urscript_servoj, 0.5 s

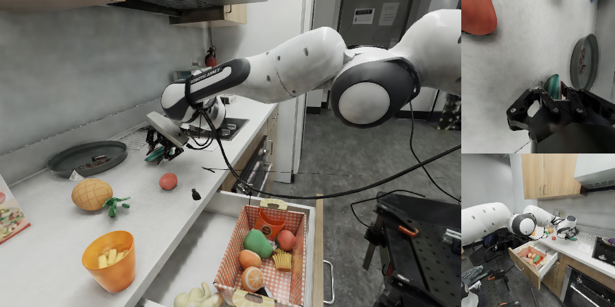R joints -3 72 -9 -44 44 146 50, 925 -73 226, 59 22 -78, 79 5 61, 44. Camera 382 468 577, 37 -82 -44, -92 -40 -4
servoj([-0.0467, 1.2625, -0.1642, -0.7686, 0.7662, 2.5463, 0.8689])
rq_move(127)

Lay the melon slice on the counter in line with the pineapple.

servoj([-0.0489, 1.2605, -0.1629, -0.7683, 0.7567, 2.5394, 0.8768])
rq_move(63)
